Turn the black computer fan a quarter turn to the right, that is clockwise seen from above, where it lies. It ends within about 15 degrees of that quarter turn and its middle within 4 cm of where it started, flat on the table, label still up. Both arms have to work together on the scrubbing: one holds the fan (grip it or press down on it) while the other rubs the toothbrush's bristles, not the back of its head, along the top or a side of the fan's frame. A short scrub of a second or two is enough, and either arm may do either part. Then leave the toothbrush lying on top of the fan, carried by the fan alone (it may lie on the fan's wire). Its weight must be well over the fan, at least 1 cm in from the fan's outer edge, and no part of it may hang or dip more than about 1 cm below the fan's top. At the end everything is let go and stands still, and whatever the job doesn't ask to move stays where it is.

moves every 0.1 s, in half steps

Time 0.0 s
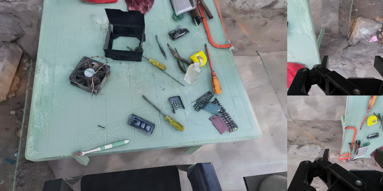C565 R628579335494586550401500488089e630537183 L365585302498590544401503488089e395536157

R470504503500488500500 L513504514497492497500
R442510508500476500500 L527508525495486497500
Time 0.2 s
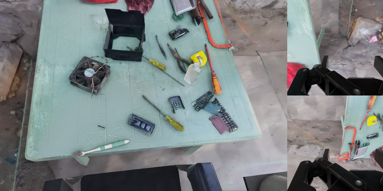C565 R627579335493587550401500486089e631537183 L365586302498590544401503487089e395536157

R413514509501468502500 L540512537493482496500
R398516513501466502500 L550512548493480494500
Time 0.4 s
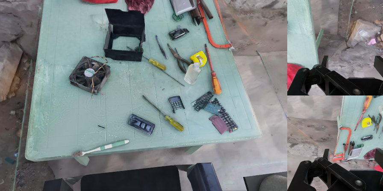C565 R621580335489587549402500479089e634537184 L368587304496591542401503483089e395534159

R393518514501468502500 L552510555493480494500
R416514512502476500500 L541504548495484495500
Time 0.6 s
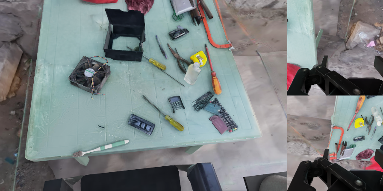C565 R614581336485586548404499472089e638536186 L371589306495592540402503479089e396531162

R419516510502476500500 L543504548496486493500
R417516510502476500500 L548504547496486493500
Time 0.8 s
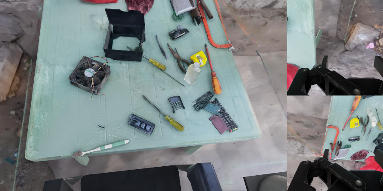C565 R608583336483586547406499467089e640535187 L373590309494592538403504476089e396528165

R405518509502474500500 L554506549496484493500
R419516508502478500500 L549504543498486493500
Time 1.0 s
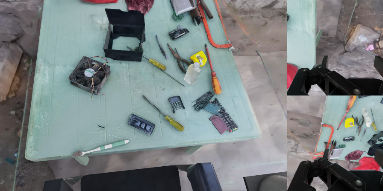C565 R602584336480586547408499462089e642533189 L376591311493593537404504473089e397526168

R417518508501476502500 L551506544498486493500
R414518505501476502500 L553508544496484491500
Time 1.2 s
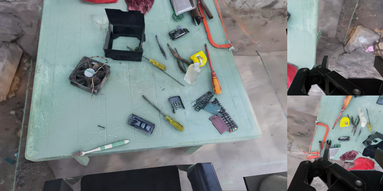C565 R596585336477586546410499457089e643532192 L379592313493593536405504470089e397524171

R404522504501474502500 L558510548496484491500
R420518504502478500500 L551506542498486493500
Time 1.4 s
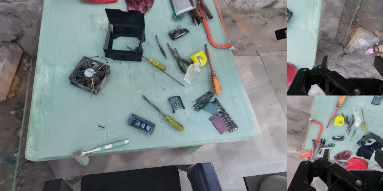C565 R590587336474586544412498452089e645530194 L382593316493594534406505467089e397522174

R419520502502476500500 L551508544498486493500
R415522501502476500500 L555510543496484493500
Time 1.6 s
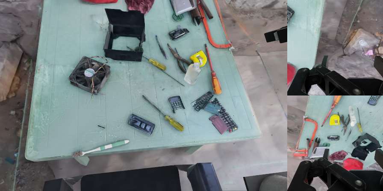C565 R585588336472586543415499447089e646528197 L385594318492594533407505464089e398520177

R405524498501474502500 L558512546496484493500
R420520498502478500500 L550508540498486493500
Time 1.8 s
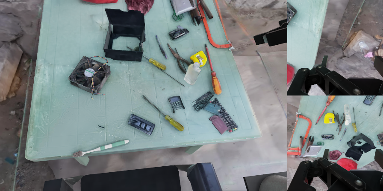C565 R578590336469586542418498443089e647526201 L389596320492595531408505461089e398519181

R418524498500476500500 L549510542498486493500
R414524497502476500500 L551512542496484493500
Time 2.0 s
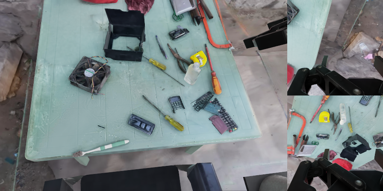C565 R573592335467586540421499438089e648524204 L392597322492595530409505458089e398517184

R404526496501474502500 L555516543496482493500
R420520498501478502500 L548512539498484493500
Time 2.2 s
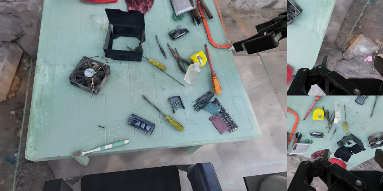C565 R567594334465585538425498434089e648522208 L395599324492595529411506455089e398516187

R419522496500476502500 L548514539498484493500
R417522495502476500500 L548516539498484493500
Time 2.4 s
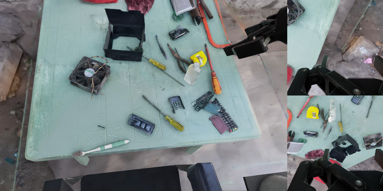C565 R562596333463585536429498430089e648520212 L398600326492596527412506452089e398515190

R404524494501474502500 L551518542496482493500
R420518498501478502500 L544514538498484493500
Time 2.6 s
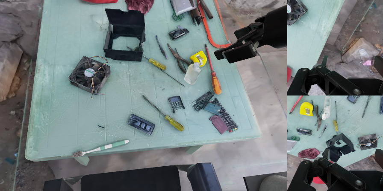C565 R556598331460585534433498426089e647519216 L402602327491596526414506449089e399514194

R417522495500478500500 L546516539498484493500
R415524495500476500500 L546518539496484493500
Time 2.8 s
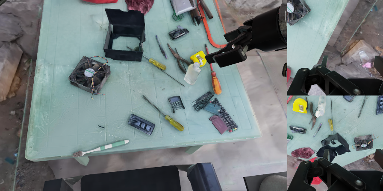C565 R550600330459585532437498423089e646517220 L404604329492597524416506447089e399513197

R407526493501474502500 L552520538496482493500
R420522496501478502500 L545516534498484493500
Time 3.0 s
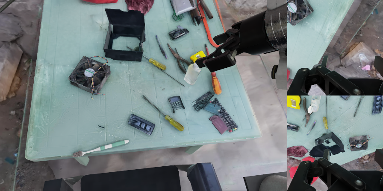C565 R544603329457585530441499419089e645515224 L408606330492597523418506444089e399512201

R420526496501478502500 L547518535497484495500
R419528494500476502500 L546520537497484495500
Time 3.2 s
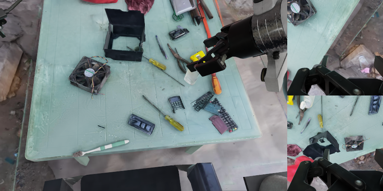C565 R540604328456585528444499417089e643514227 L410607331492597522419507442089e399512203

R410532489500474502500 L550522538497482495500
R423526495501478502500 L541518535497486495500
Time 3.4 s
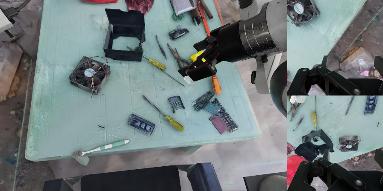C565 R534607325453585525451498413089e640512233 L415610333493598520422507438089e399511207

R421528494501478502460 L541520535497486497460
R420532492501476502460 L541522535497484497460
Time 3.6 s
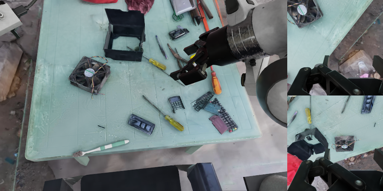C565 R529610324452585522455498411081e637511237 L417612334494598518424507436080e399511211

R413536486501474502460 L546526537497482497460
R426530491501480502460 L539520533498486500460
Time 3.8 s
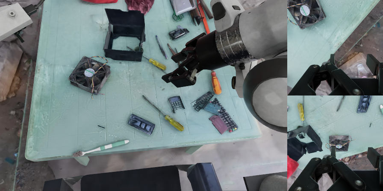C565 R523613321450585519461498408061e634511241 L421614335494599516426507433060e399511215

R424532491502480500466 L539524533498486500463
R422536488504478501476 L541526533499486498473
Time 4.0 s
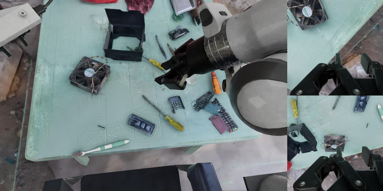C565 R518615319449585516465497406041e630510245 L423616336494599515428506431041e399511218

R415538484503474503486 L545530534499484498483
R428532490503478503500 L538524530499486498492
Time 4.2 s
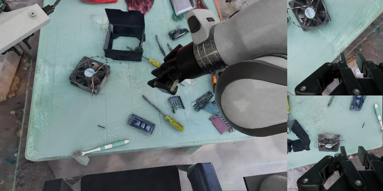C565 R513618317448584513471497404031e626510248 L427619337494599513431506428028e398511222

R429536488504478501500 L540526531499486498500
R425540485504478501500 L542528531499484498500
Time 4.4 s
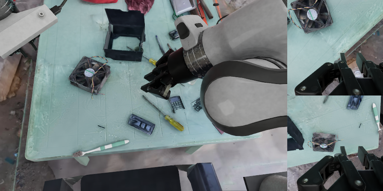C565 R509621315447584510476497403031e622510250 L429621338495599512433505426028e398511225

R419544479504476501500 L546532530499484498500
R431536486506480501500 L540526529499486498500
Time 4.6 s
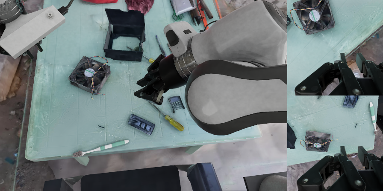C565 R504624312446584507482497402031e616511251 L432624339495599511435505424028e397511229

R431540486506480501500 L541530527499486498500
R430544482506478501500 L543532527499484498500
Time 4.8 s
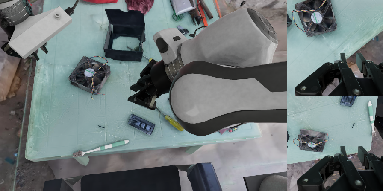C565 R500628309446584505487497401031e611511252 L434626340495599509438504422028e396512233

R425550477505476503500 L547536525497484497500
R435542481504480501500 L542530523499486496500
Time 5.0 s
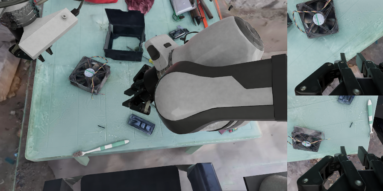C565 R496631307445584503492498400031e606512252 L437629340495600508441503419028e396513237

R434546475502478500500 L544534522499486496500
R432548466501476502500 L545536520499486496500
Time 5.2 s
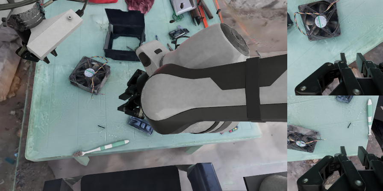C565 R493634306446584502495499400031e602513252 L439631341496600507443503418028e395514239

R428554457501474504500 L549542517497484497500
R439544466501478502500 L544534515499488498500
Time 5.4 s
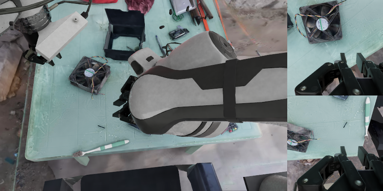C565 R489639301446584498503499400031e596515252 L442635341497600505446502416028e395515244

R443550465501478502500 L542536515499488498500
R444554459501476502500 L540540514499486496500
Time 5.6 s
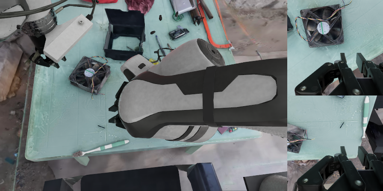C565 R486643298446584495508499400031e592517252 L444638341497600503449501414028e394516247

R444558455501474504500 L540542512499484496500
R450550462501478504500 L534536513499486498500
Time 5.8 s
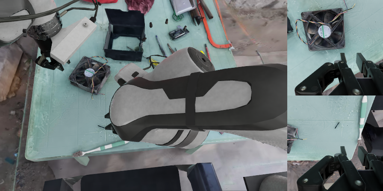C565 R483647294446584492514499401031e588519252 L447642340498600502452501412028e394518250

R459546467501480504500 L530534514500488498500
R466540473499482504500 L523530514500490498500
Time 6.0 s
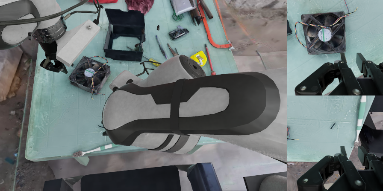C565 R481651291447584490518500402031e584521253 L449644340499600500454500411028e394519253

R471534476499484504500 L519526513502490499500
R474528481499488504500 L517522513502492500500
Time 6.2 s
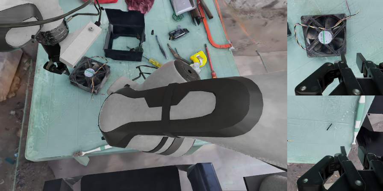C565 R480654289447584488522500402031e582522253 L450647340500600500456500410028e394520254

R477522484499490506500 L515518512502492500500
R479516486499490506500 L513514514502494500500
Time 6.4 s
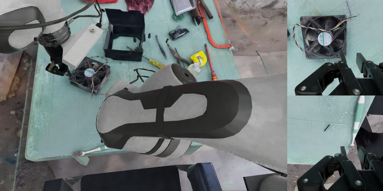C565 R480656288448584487524500403031e581523253 L450648339500600499457499410028e394520256

R480512489499492506500 L513510516504494501500
R480510491499492504500 L511510515504494501500
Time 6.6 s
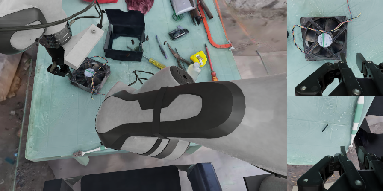C565 R479657287448584486525500403031e580524253 L451649339500600498458499409028e394521257

R480510491499492504500 L511508515504494501500
R480510489499492504500 L511508513504496501500
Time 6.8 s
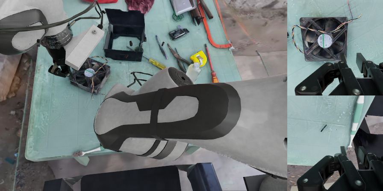C565 R479658286448584485527500404031e579524253 L451650339500600498459498409028e394521257

R484508492499494504500 L509506515
R485504496499496506500 L507502514
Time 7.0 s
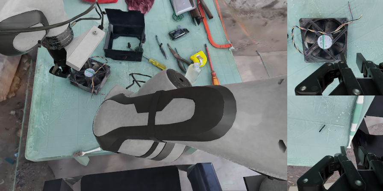C565 R478659285448584485528500404031e578525253 L452651339501600498459498409028e394522258

R486500498499496506500 L506500516
R485496502499498506500 L504498516506496501500
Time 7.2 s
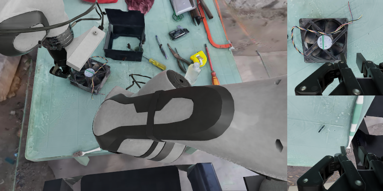C565 R478660285448584484528500404031e578525253 L452651339501600498459498409028e394522258

R487496503 L504498516506496501500
R485494500 L504498516
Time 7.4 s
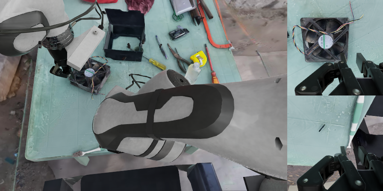C565 R478659285447584484528500404031e578525253 L452651340501600499460499408028e394522258

R489496501 L505498512
R492498500 L504498509
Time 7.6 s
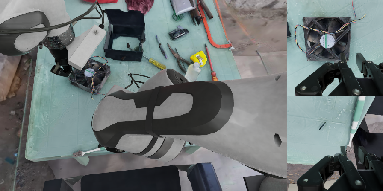C565 R477659285446583484529500404031e578525254 L452651340500600500460500408028e395522258

L501500504
hold
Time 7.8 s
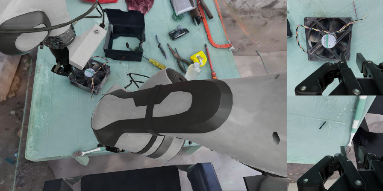C565 R477659285446583483529500404031e578525254 L453651341500600500460500408028e395522258

hold
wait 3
R503524495 L504524493
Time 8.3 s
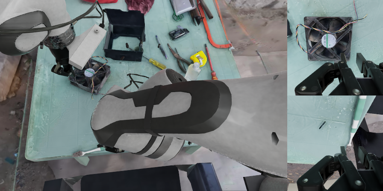C565 R476659285446583483529500404031e577525254 L452651341500600500461500408028e395522259

R504546491497502497500 L507546487
R506546491 L508548485
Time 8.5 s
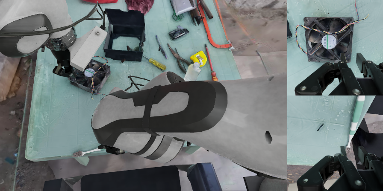C565 R477662284446583483529499404031e576526254 L453654341500600501460500408028e395523260

R504552493 L507554481
R501548494 L505550481
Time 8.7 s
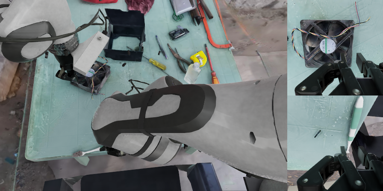C565 R478666283447583482528498404031e574528255 L454658340500600500460500408028e396525262

R499542496498500500500 L503546482
R499536498 L501538482
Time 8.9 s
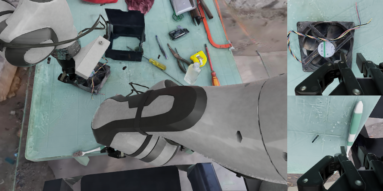C565 R478669282447583482528497404031e572529255 L454661339500600500460500408028e396526264

R498530500 L500532485
R498526501 L497526489
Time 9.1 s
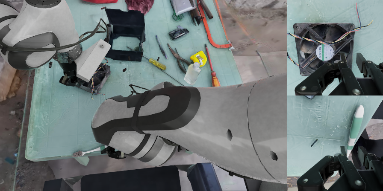C565 R478671282447583482528497404031e571531255 L455664339500600500460500408028e396527265

R498522501 L496522493
R498520501 L496520493
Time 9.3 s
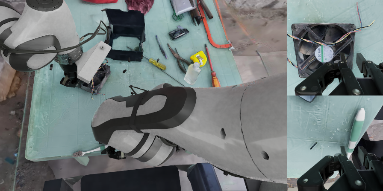C565 R478673282447583482528497404031e570532256 L455665338500600500460500408028e396527266

R498518501 L496518493
R498518501 L496518493
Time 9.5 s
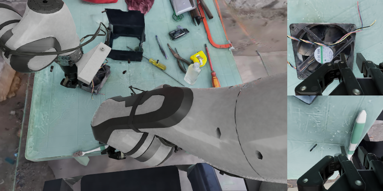C565 R478674282447583482528497404031e569532256 L455667338500600500460500408028e397528267

R500516502 L496514493
R501518502 L498510493
